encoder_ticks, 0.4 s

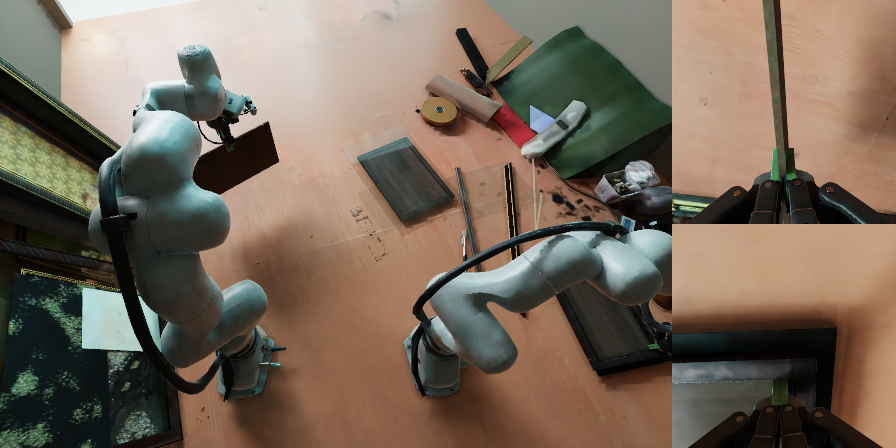R joints -60 56 -43 -83 43 121 -32, -19 -1017 37, 3 1 -100, -98 -17 -3, 0. L joints 37 4 -31 -110 2 113 62, 569 362 305, 0 0 -100, -83 -56 0, 6. Camera -187 40 1168, 48 -2 -88, -1 -100 2
1370,2683,1560,1101,2541,3428,1684,0,2464,2088,1691,798,2071,3335,2757,6

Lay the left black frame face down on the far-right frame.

1443,2611,1514,978,2533,3461,1667,36,2464,2088,1691,798,2071,3335,2757,0
